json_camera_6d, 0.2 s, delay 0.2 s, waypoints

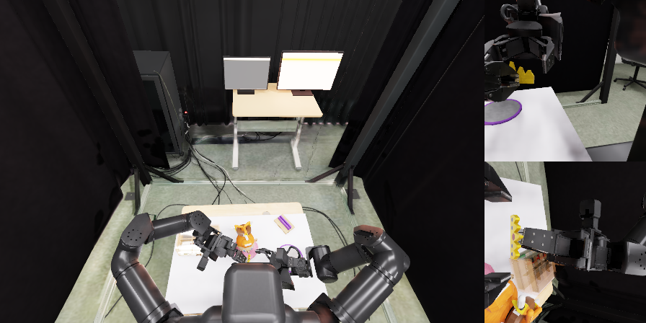R 51 451 932, -92 6 39, 24 -71 67, 84. L 5 445 941, 84 54 -1, -36 57 74, 4. Camera 1211, 2 -68 -73
{"right": {"position": [0.051, 0.451, 0.932], "rotation": [-0.315, -0.706, -0.635, 0.236, -0.706, 0.668], "gripper": 0.084}, "left": {"position": [0.005, 0.445, 0.941], "rotation": [-0.400, 0.619, -0.675, -0.357, 0.574, 0.737], "gripper": 0.004}}

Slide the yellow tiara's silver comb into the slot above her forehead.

{"right": {"position": [0.034, 0.454, 0.939], "rotation": [-0.316, -0.705, -0.635, 0.229, -0.706, 0.670], "gripper": 0.085}, "left": {"position": [0.005, 0.445, 0.942], "rotation": [-0.387, 0.623, -0.680, -0.362, 0.575, 0.734], "gripper": 0.000}}
